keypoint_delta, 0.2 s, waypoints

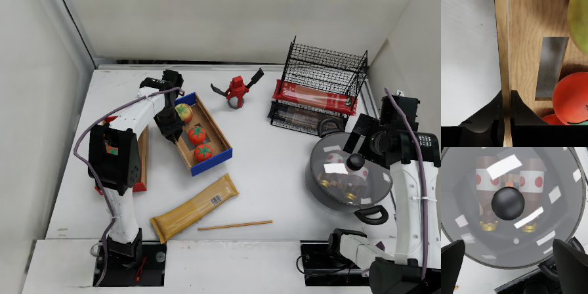R 402 712 380, 28 82 50, 88 -1 -47, 87. L -152 868 521, -6 99 13, 88 -1 48, 5. Camera 951, 1 87 49, 100 -1 0

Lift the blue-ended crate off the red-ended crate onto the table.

R500500500496500502504500498 L498506500491498504500498508
